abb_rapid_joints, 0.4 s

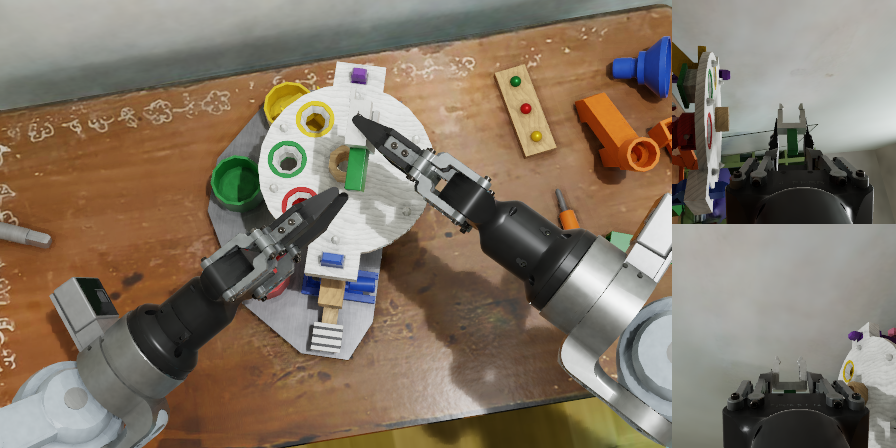R joints 6 29 -74 111 148 8 -18, 528 -21 248, 63 77 -7, 13 -20 -97, 41. L joints 9 -33 75 -104 -151 -6 49, 475 11 233, 59 -77 25, -14 21 97, 34. Camera 308 -7 864, 23 2 -97, 0 -100 -2
T_ROB_R: MoveAbsJ [5.7,28.9,-74.2,110.8,147.6,8.5,-18.4], vmax, fine, tool0;
T_ROB_R: g_MoveTo 40.7;
T_ROB_L: MoveAbsJ [8.5,-33.3,74.8,-104.3,-151.4,-6.2,48.9], vmax, fine, tool0;
T_ROB_L: g_MoveTo 33.9;

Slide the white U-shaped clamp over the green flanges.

T_ROB_R: g_MoveTo 0.0;
T_ROB_L: MoveAbsJ [9.8,-35.5,71.3,-103.4,-151.6,-6.3,46.3], vmax, fine, tool0;
T_ROB_L: g_MoveTo 33.8;
